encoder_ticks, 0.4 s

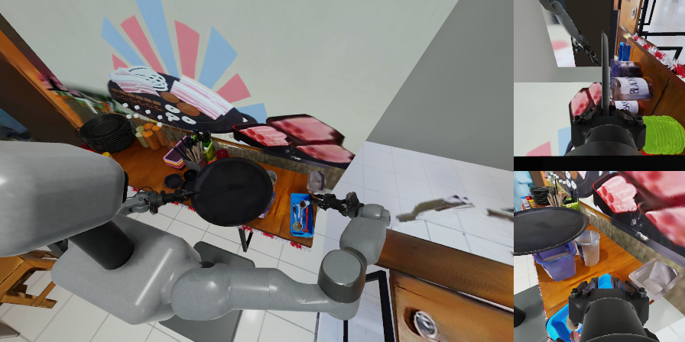R joints 59 18 -122 52 79 12 -75, 539 -504 215, 42 66 -62, 84 -54 0, 29. L joints 83 -24 -13 -119 53 -19 -22, 369 90 199, 52 -86 -2, -1 2 -100, 14. Camera 12 -367 1018, 58 20 -79, 33 -95 0
2719,2254,659,2635,2951,2186,1195,29,2992,1775,1904,694,2650,1833,1801,14

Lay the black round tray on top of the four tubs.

2719,2254,659,2635,2951,2186,1195,30,2699,1540,2065,802,2681,1750,1992,0
